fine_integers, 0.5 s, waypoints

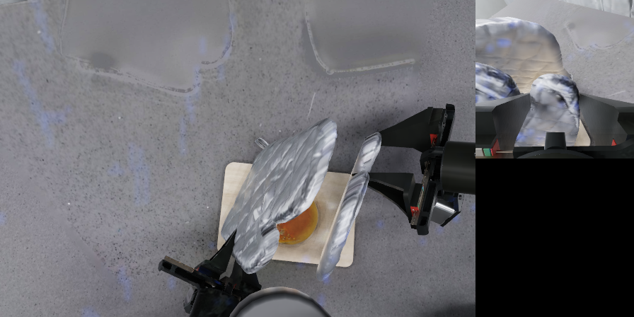R 295 -166 199, 39 75 -54, 72 -61 -33, 58. L 241 14 118, 76 -49 -44, -63 -73 -26, 11. Camera 240 16 723, 18 -5 -98, -25 -97 0
29542,-16617,19912,-21656,-7715,-9243,5788,24114,1353,11822,23091,-10753,15783,1102

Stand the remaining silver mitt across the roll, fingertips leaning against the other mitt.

29939,-16035,18641,-21938,-7961,-8784,3980,24078,1160,11052,23237,-10980,16246,0
